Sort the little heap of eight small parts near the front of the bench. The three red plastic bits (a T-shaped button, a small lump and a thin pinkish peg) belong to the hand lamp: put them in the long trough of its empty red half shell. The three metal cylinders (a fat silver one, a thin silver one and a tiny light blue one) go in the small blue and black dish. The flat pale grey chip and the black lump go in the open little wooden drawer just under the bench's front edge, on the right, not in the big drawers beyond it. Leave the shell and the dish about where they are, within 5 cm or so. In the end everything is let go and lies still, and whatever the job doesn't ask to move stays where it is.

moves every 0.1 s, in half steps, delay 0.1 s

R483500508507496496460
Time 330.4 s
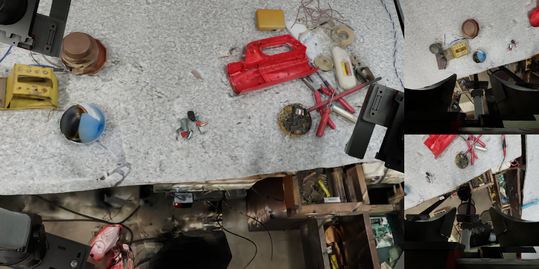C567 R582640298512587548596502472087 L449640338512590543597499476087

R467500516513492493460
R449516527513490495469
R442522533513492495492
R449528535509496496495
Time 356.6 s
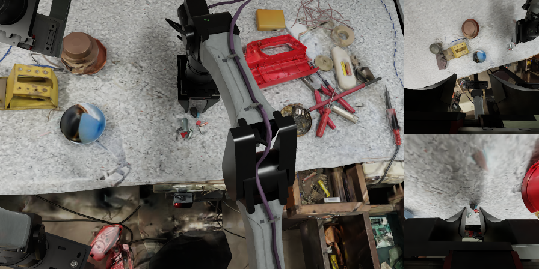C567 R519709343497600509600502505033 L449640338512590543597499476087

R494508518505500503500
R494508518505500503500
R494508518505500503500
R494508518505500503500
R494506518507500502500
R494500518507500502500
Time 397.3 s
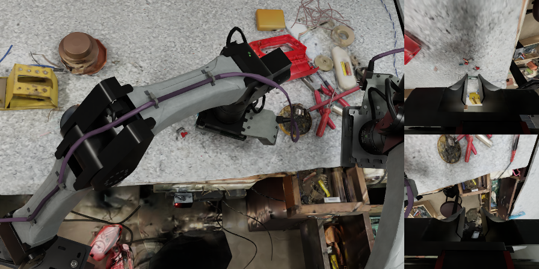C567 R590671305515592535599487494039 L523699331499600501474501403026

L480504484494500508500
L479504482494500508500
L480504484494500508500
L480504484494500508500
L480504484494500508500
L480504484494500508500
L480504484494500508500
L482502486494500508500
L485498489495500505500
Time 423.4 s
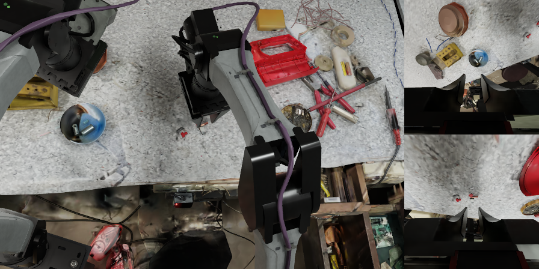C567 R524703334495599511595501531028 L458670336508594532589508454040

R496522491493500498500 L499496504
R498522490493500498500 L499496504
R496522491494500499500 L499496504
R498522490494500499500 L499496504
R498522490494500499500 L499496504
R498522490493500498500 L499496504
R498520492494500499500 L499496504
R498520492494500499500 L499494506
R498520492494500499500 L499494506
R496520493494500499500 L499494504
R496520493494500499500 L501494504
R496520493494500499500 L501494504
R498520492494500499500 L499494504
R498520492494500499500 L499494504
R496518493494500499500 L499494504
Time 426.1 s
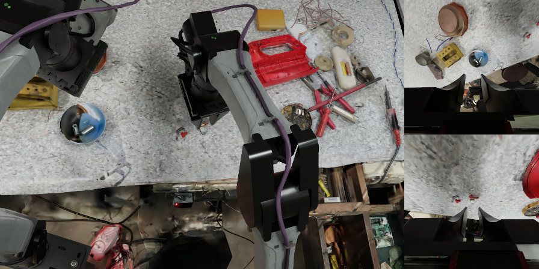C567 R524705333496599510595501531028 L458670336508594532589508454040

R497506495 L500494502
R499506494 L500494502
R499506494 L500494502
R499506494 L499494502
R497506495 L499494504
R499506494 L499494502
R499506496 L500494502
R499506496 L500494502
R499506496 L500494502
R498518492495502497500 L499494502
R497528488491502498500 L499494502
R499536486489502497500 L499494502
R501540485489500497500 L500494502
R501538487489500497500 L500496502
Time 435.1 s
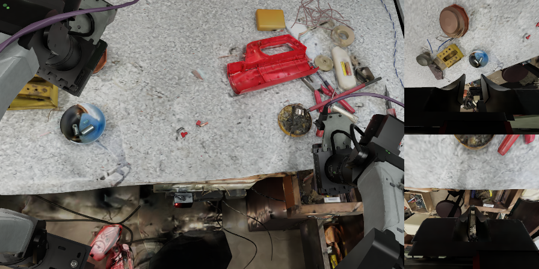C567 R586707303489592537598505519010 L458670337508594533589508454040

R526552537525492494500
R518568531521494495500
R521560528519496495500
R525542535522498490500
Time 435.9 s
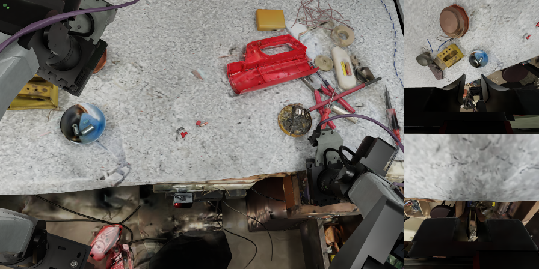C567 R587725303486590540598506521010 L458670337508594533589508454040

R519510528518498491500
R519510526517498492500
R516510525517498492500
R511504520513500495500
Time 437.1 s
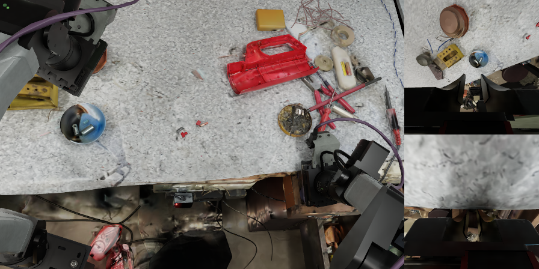C567 R588729303487590541598505521019 L458670337508594534589508454040

R510494514509502494500
R510494516509502494500
R510492514509500494500
R509492512507500496500
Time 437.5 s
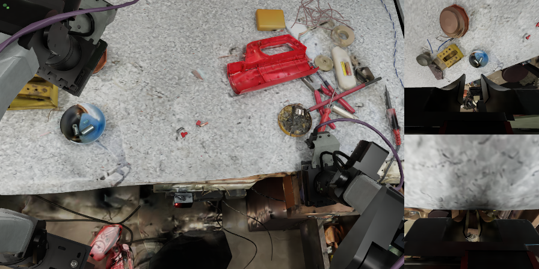C567 R588730304488590542598504520019 L458670337508594534589508454040

R506492509505500497500
R506492509
R506492509
R506492509
R506492509
R506492509
R506492509
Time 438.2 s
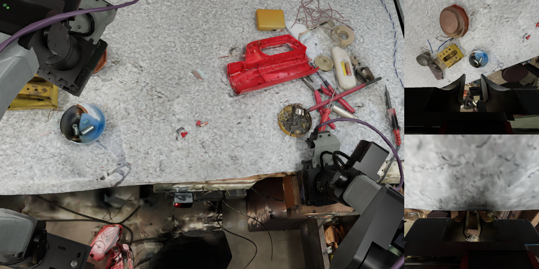C567 R588730304488589543598503520019 L458670337508594534589508454040

R504494507
R503494505
R503494503
R503494503
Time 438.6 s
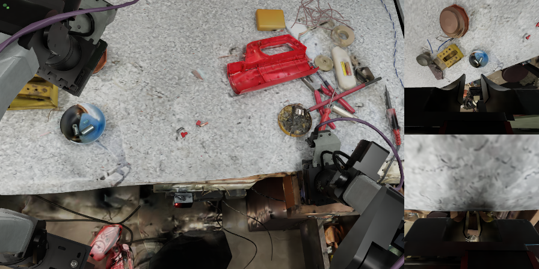C567 R588730305489589544598503520019 L458670337508594534589508454040

R503494503
R503494503
R503494503
R503494503
R503494503
R503494503
R503494503
R503494503
R507452511505500497500
R511410518509500494500
R507374513507500496500
R499360502
R468374494490514509512
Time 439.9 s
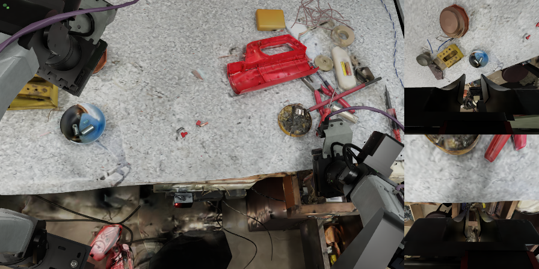C567 R592715309494585552598495520019 L458670337508594534589508454040

R437390489480528517512
R410438495470534522508
R404474503468538522500
R410502504468540520500
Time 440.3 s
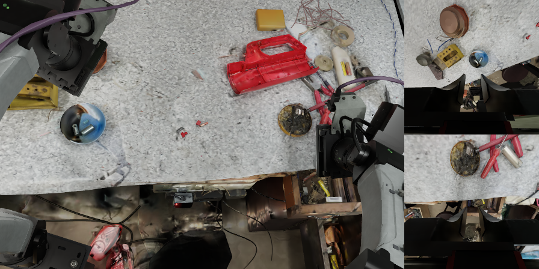C567 R584696314495585552599499512030 L458670337508594534589508454040

R418512508469544518500
R422516517471544515500
R423518523472544513500
R450518512477534508500
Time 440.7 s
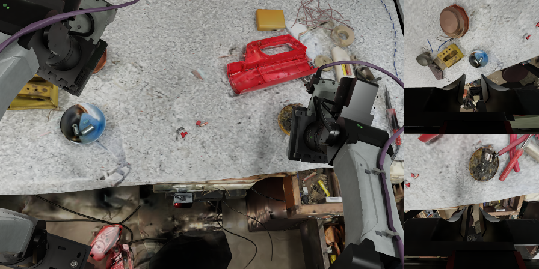C567 R569695318495589545600508496030 L458670337508594534589508454040

R450514514479534505500
R447512517479538505500
R436510526479536505500
R429510528479540507500
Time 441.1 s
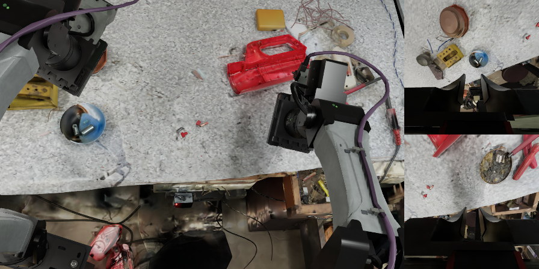C567 R559695323497591541598511482030 L458670337508594534589508454040

R430512525475546506500
R448514515476540504500
R450516512476542504500
R450516508474548504500
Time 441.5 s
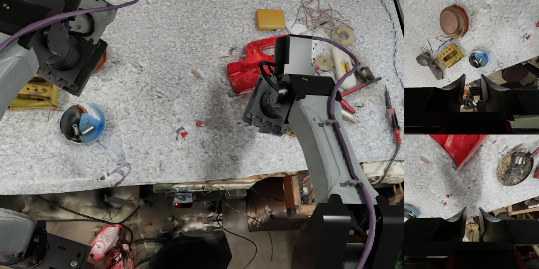C567 R548694330499593538593515466030 L458670337508594534589508454040

R446516513473552507500
R442518514471552507500
R450524504469554508500
R454528499468554506500
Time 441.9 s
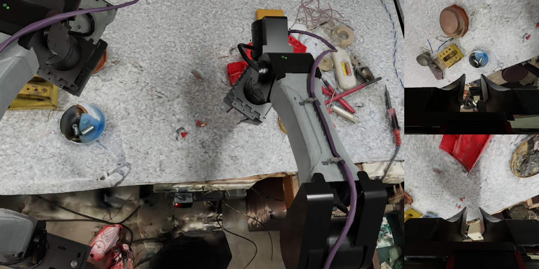C567 R538693336501595532582518446030 L458670337508594534589508454040

R459532492467554506500
R459534492467554508500
R466540488467554508500
R471546484467552508500
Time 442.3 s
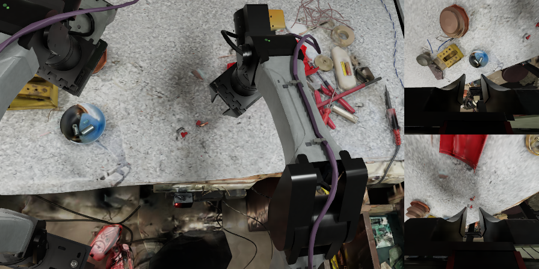C567 R531694340502597525565518426030 L458670337508594534589508454040

R485552479465554509500
R494556477465554509500
R498546474471540507500
R499544480477526506500
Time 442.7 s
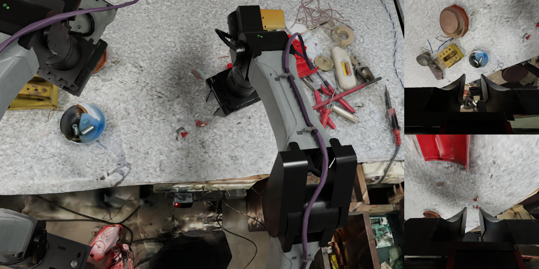C567 R528698340502599516544514411030 L458670337508594534589508454040

R500542482482516502500
R502548481484512502500
R504552483484508500500
R504552484486506501500
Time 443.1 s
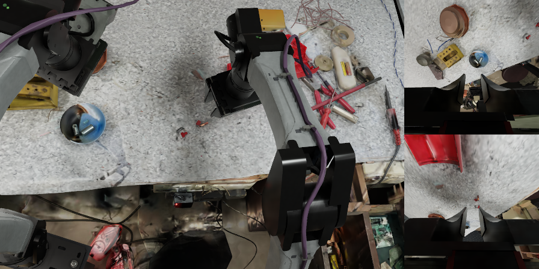C567 R528699340501599514536513408030 L458670337508594534589508454040

R503550487488504501500
R500550484485502499500
R498544482486500495500
R498538484486500495500
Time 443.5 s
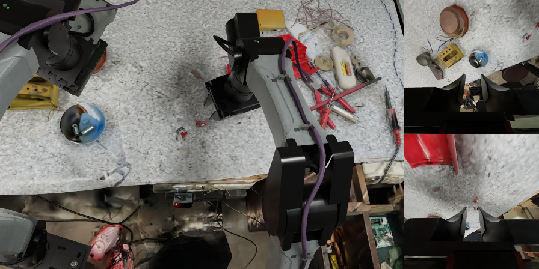C567 R528701339501599514535512407030 L458670337508594534589508454040

R501538485486500495500
R502538485486500495500
R502538485486500495500
R502538485486500495500
R502538485486500495500
R502538485486500495500
R502534485489500497500
R503520487491500498500
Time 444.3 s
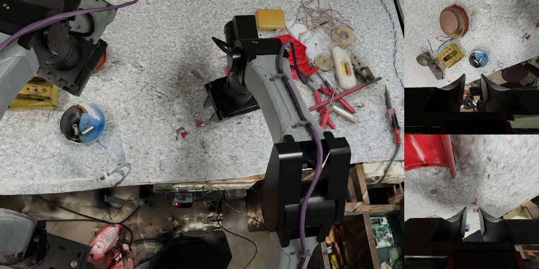C567 R528705339501599511535510407030 L458670337508594534589508454040

R501506489
R500502492
R501502494
R501502494
R501502494
R501502494
R501502494
R501502494
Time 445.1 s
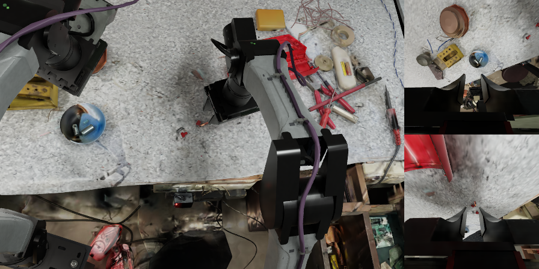C567 R528706338502600509535508407030 L458670337508594534589508454040

R501500494
R501498494
R501498494
R502512491493500498500
R503526489489500497500
R503534487486500495500
R503534489487498497500
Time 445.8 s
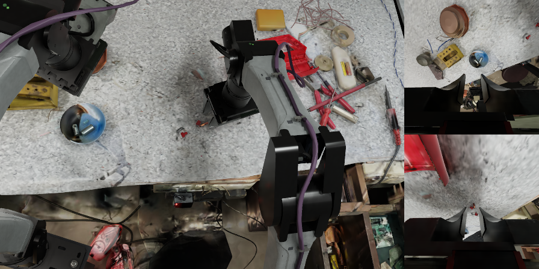C567 R528709337503600506535504406030 L458670337508594534589508454040

R502526491491498498500
R501520494491498498500
R501510496496498499495
R502500500498498499495
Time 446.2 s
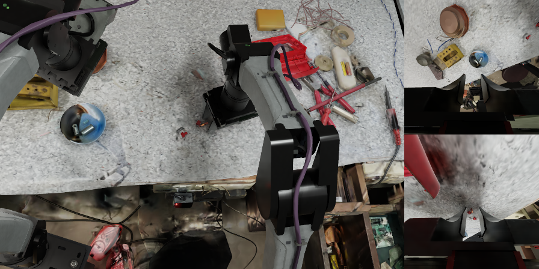C567 R528712336503600502535500406030 L458670337508594534589508454040

R501502498500500500495
R501502498500500498495
R501502498500498498495
R501502498500498500495
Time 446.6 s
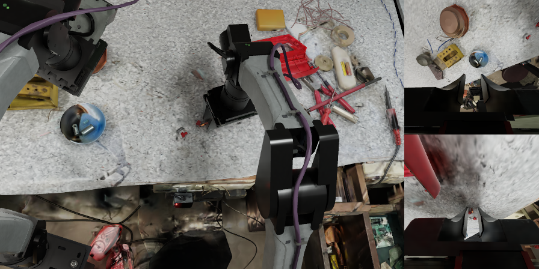C567 R528712336503600501535500406023 L458670337508594534589509454040

R501502498500498500495
R501502498500498500495
R501502498500498500495
R501502498500500500495
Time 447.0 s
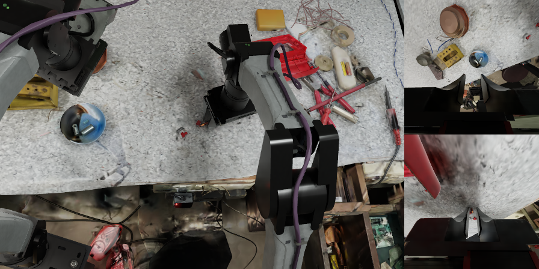C567 R528712336504600502535500406016 L458670337508594534589509454040

R501502498500500500495
R501502498500500500495
R501502498500500500495
R501502498500500500495
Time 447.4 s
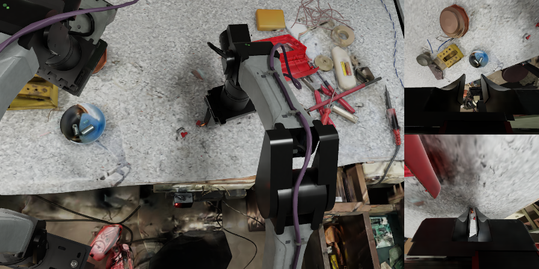C567 R528712336504600501535500406009 L458670337508594534589509454040

R500502500500500500495
hold
hold
hold
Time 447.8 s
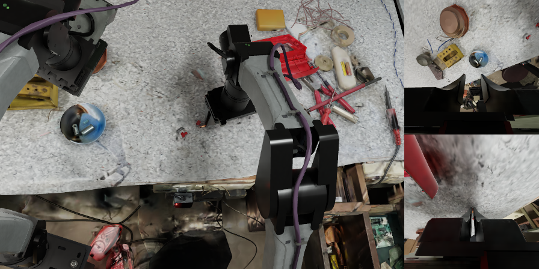C567 R529712335504600501535499406003 L458670337508594534589509454040

hold
R499502502502500500508
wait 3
R499480502498498500500
R500460500
R500436500496500499500
R501416494492500500500
R501414487491500498500
R502424477487500499500
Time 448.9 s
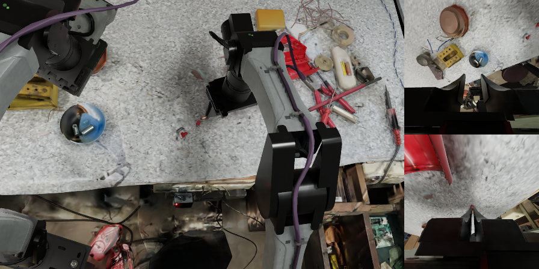C567 R528705339504600503535502406003 L458670337508594534589509454040

R503458472487500499500
R502480475489498499500
R503494481491500498500
R502492483492500500500
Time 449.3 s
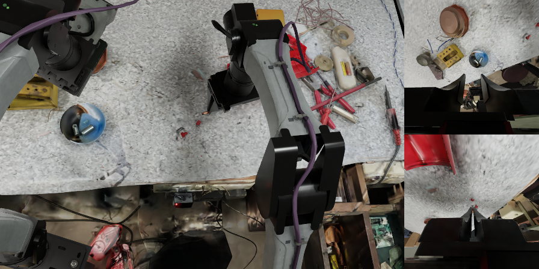C567 R528700338504600502535500406003 L458670337508594534589509454040

R502492483492500500500
R502492483492500500500
R502492483492500500500
R502492483492500500500
R501494485494500499500
R500494492
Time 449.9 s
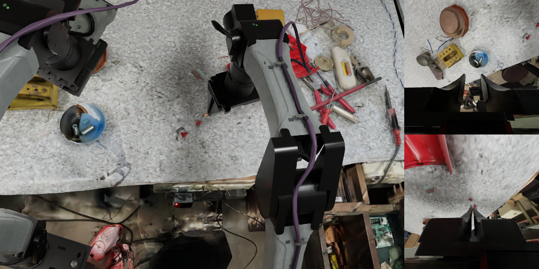C567 R528700337504600500535498406003 L458670337508594534589509454040

R500494498
R500494500
R500494500
R499494502
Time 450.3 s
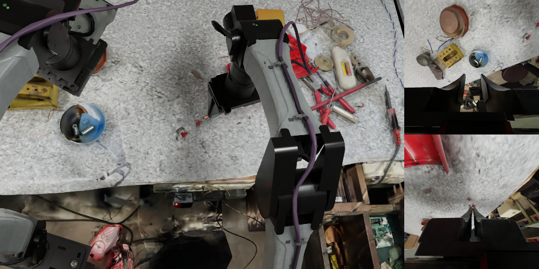C567 R529700335504600498535497406003 L458670337508594534589509454040

R499494502
R499494502
R499494502
R499494502
R499494502
R499494502
R521480518506488499500
R545464530509476496500
R545466530509478496500
R561476537508476492500
R572486540506476490500
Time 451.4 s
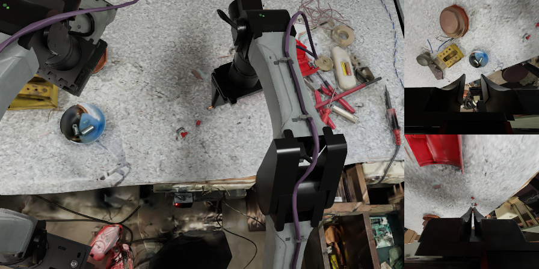C567 R531694340504600504543502410003 L458670337508594534589509454040

R576488551508474490500
R580490557512474491500
R580492557516474490500
R577494561520472489500
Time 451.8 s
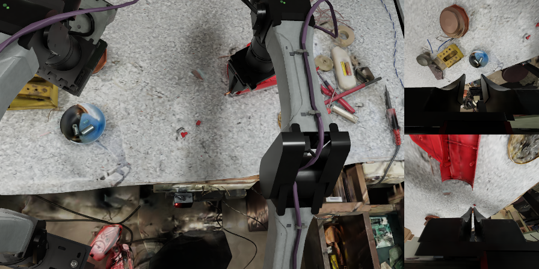C567 R540692349507599511552506415003 L458670337508594534589509454040

R558498543514478490500
R558498552520476489500
R564500558526474487500
R563498565528476489500
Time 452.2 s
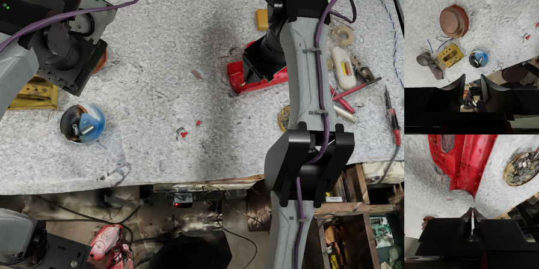C567 R548692354508598517562509422003 L458670337508594534589509454040

R569496586538474488500
R568494601544470487500
R554494594540474488500
R553502588536472487500
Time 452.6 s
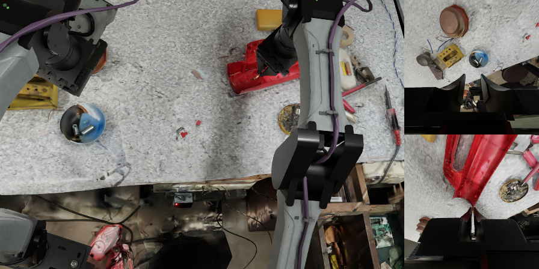C567 R556692361509595529571514431003 L458670337508594534589509454040

R552508584534468487500
R553510582534464486500
R553512580534462486500
R545514573530462487500
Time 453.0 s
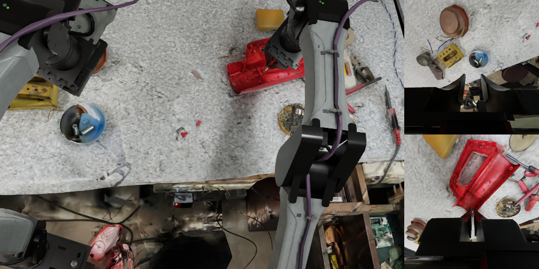C567 R562694369509592538581515443003 L458670337508594534589509454040

R535520566523460486500
R526530553518460489500
R520534547514460490500
R518502541519470493500
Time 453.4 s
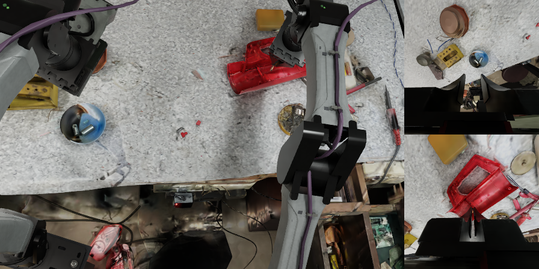C567 R565699372507591542591512459003 L458670337508594534589509454040

R517478537523482494500
R517480537524490496500
R517480535524494498500
R513470538524496498500
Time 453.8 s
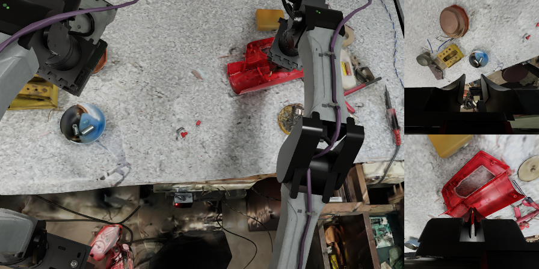C567 R565706372504591540594510468003 L458670337508594534589509454040

R512466538523498501500
R509460537523500501500
R508466533520500499500
R506472532518500500500
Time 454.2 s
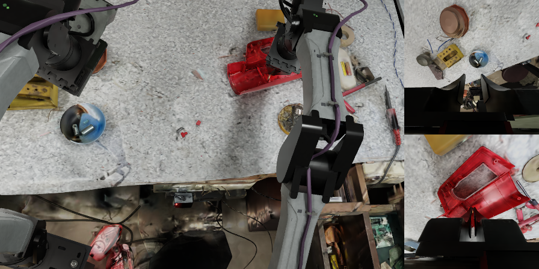C567 R565708371504592539594509468003 L458670337508594534589509454040

R505476530516500500500
R503482528515500501500
R504486526515502501500
R504488526513502501500
R507486527515502501514
R507486527515502501509
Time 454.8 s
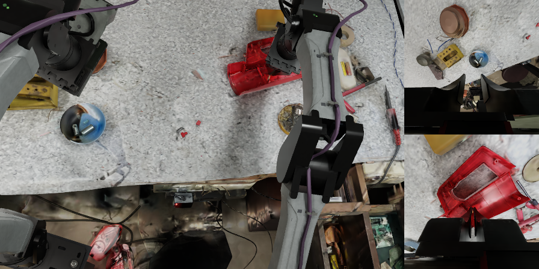C567 R565708371504592539594509468005 L458670337508594534589509454040

R507486527515502501505
R507486527515502501500
R507486527515502501500
R506486525513502501500
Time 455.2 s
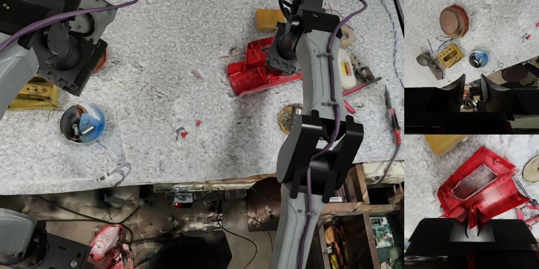C567 R565708372504592540594509468013 L458670337508594534589509454040

R504484524513500501500
R500486518511500501500
R500486516508500500500
R501486512506500501500
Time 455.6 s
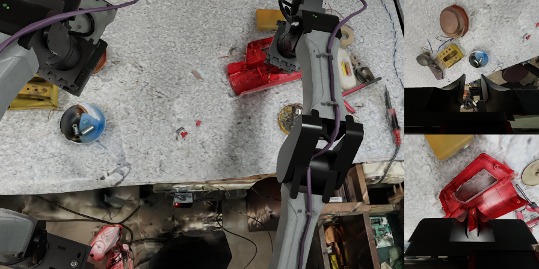C567 R565708373505591542594510468013 L458670337508594534589509454040

R500486510506500501500
R500486510506500501500
R500486510506500501500
R500486510506500501500
R501486512506500501500
R500486510506500501500
R500486510506500501500
R500486510506500501500
R500486510
R500486508
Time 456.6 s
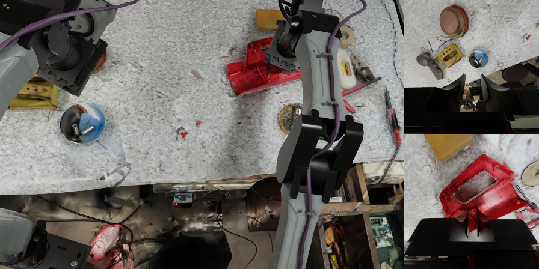C567 R566708374505590543594510468013 L458670337508594534589509454040

R500486508
R500488508
R499488506
R499488506
R501488506
R501488506
R501488506
R499488506
R499488506
R499488506
R501488506
R500452502
R500416498506500501500
R471386476502504501512
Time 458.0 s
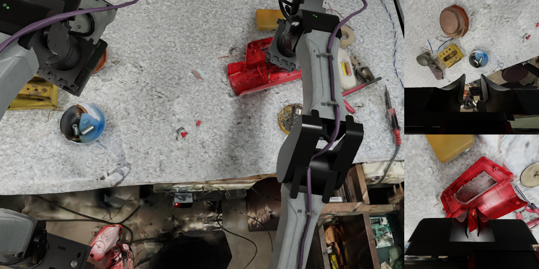C567 R566706375505589544594511468013 L458670337508594534589509454040

R446380447495506503512
R429412421485508506508
R417436415481506505500
R419464413476508504500
